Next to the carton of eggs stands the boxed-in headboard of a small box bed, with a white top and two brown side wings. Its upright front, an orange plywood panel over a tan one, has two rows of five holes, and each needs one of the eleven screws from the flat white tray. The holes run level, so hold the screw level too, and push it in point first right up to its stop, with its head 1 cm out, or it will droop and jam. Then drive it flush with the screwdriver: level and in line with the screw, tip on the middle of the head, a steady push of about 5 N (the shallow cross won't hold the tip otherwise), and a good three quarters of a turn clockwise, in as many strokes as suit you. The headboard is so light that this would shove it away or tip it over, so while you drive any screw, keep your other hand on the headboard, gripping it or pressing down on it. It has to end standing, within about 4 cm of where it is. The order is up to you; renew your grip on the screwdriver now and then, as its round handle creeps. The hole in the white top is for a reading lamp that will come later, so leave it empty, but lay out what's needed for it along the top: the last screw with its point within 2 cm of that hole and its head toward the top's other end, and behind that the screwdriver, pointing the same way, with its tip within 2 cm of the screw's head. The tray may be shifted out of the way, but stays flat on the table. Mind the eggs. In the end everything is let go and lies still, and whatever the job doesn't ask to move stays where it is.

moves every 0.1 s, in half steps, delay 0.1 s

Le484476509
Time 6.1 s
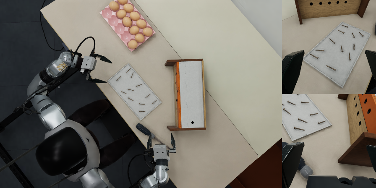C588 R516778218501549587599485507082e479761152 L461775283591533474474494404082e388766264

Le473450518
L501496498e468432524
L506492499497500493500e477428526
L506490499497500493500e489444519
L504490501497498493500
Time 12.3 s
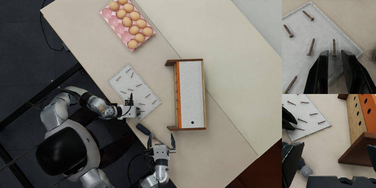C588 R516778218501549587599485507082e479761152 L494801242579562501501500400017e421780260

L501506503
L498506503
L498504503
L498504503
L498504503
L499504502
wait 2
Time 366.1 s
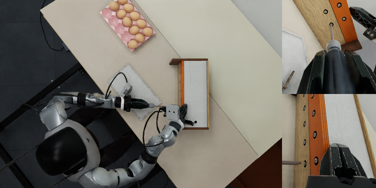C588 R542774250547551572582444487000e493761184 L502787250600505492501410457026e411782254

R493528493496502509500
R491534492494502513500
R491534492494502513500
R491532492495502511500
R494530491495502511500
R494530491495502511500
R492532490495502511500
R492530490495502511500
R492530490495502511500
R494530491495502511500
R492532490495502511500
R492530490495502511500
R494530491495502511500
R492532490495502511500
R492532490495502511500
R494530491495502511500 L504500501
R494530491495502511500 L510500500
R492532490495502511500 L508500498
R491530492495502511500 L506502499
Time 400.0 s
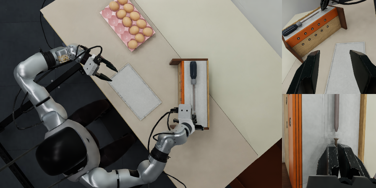C588 R551773238546579541587450497004e502742188 L469754277583526451445532423040e395726278

R497504501
R497504501
R499502502
R499502502
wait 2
R500500500500500500514
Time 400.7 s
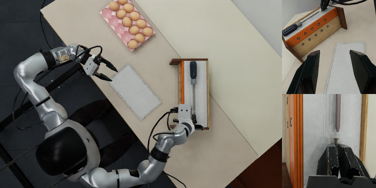C588 R551774238546579541587451498004e502743188 L469754277583526451445532423040e395726278

R500500500500500500506
hold
R497504501
hold
hold
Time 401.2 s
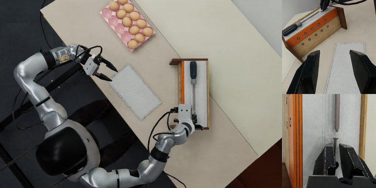C588 R551773238546579541587450498009e502742188 L469754277583526451445532423040e395726278

hold
R495498497
R493492495
R487482491
R487474486
R473468476510500507500
R460468467521500515500
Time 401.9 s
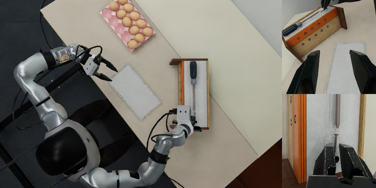C588 R549771236545579541587451498009e502742185 L469754277583526451445532423040e395726278

R450466463532498520500
R447464468540496520500
R448462469542496520500
R450458467542498520500
R451456466541498518500
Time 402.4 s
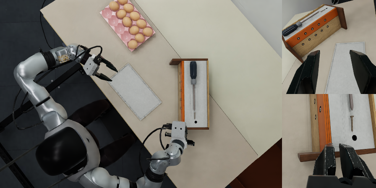C588 R538768227532575558594469488009e499746170 L469754277583526451445532423040e395726278

R452456464541498518500
R472464478528498509500
R475466480526498508500
R473474479524498512500
R469480474523498513500
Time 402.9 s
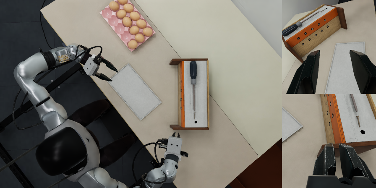C588 R530763220523564574597485483009e493751161 L469754277583526451445532423040e395726278

R480480486515498506500
R484484489514500505500
R484488489513500506500
R483492486510500507500
R485492487508498506500
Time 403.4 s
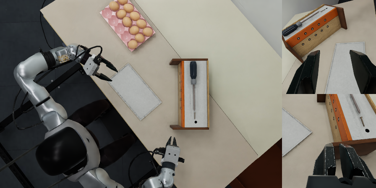C588 R526760217519555581598494481009e489755158 L469754277583526451445532423040e395726278

R485494487508498506500
R484494489510498507500
R484492489509498504500
R488494492506498502500
R493496495
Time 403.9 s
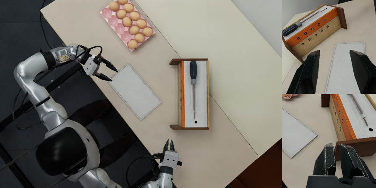C588 R523759215516550585598500482009e487757156 L469754277583526451445532423040e395726278

R496498499
R496502499
R497502498
R497502498
hold
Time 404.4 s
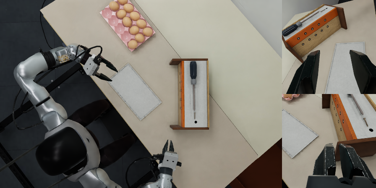C588 R523758214516550585598500482009e486757156 L469754277583526451445532423040e395726278

hold
hold
hold
hold
hold
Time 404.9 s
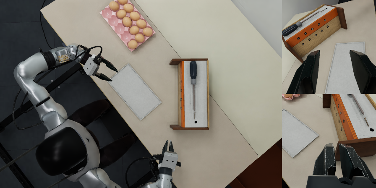C588 R523759214515550585598500482009e486757156 L469754277583526451445532423040e395726278

hold
hold
hold
hold
hold
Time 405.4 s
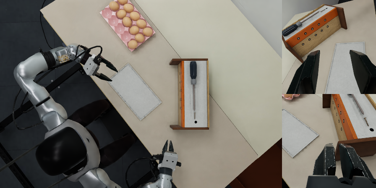C588 R523759214515550585598500482009e486757156 L469754277583526451445532423040e395726278

hold
hold
hold
hold
hold
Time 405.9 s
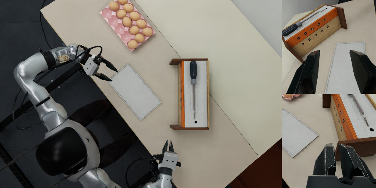C588 R523759214515550585598500482009e486757156 L469754277583526451445532423040e395726278

done
